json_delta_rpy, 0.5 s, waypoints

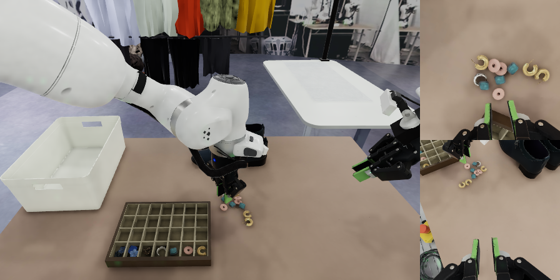R 310 -339 207, 22 53 -82, 92 -38 0, 22. L 378 -35 58, -1 0 -100, -80 -60 1, 29. Camera -95 4 577, 82 0 -57, 0 -100 0

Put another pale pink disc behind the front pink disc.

{"right": {"position": {"x": 0.0, "y": -0.1, "z": -0.3}, "rotation": {"roll": 0.0, "pitch": 0.1, "yaw": -0.1}, "grip": 0.25}, "left": {"position": {"x": -1.1, "y": 0.9, "z": -45.3}, "rotation": {"roll": 0.1, "pitch": 0.0, "yaw": 0.1}, "grip": 0.34}}
